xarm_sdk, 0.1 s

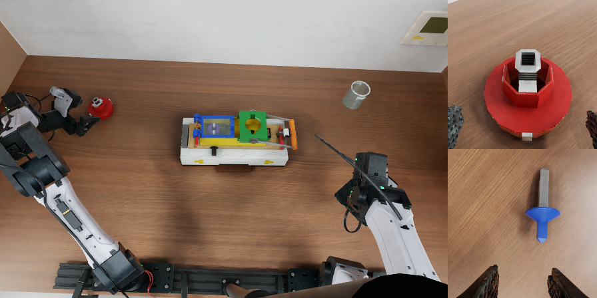R 200 -331 86, 23 -33 -92, -77 -64 4, 35. L 491 481 41, 67 -55 -50, -65 -76 -2, 89. Camera -32 33 836, 45 0 -89, 3 -100 2
right.set_servo_cartesian([200.2, -331.4, 86.3, 177.7, -23.3, -49.5])
right.set_gripper_position(330)
left.set_servo_cartesian([491.0, 480.5, 41.2, -177.6, -60.2, -42.5])
left.set_gripper_position(848)

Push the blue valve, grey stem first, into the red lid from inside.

right.set_servo_cartesian([194.4, -343.5, 74.6, 175.0, -23.9, -50.3])
right.set_gripper_position(339)
left.set_servo_cartesian([490.0, 480.6, 34.6, -179.6, -60.1, -40.3])
left.set_gripper_position(847)
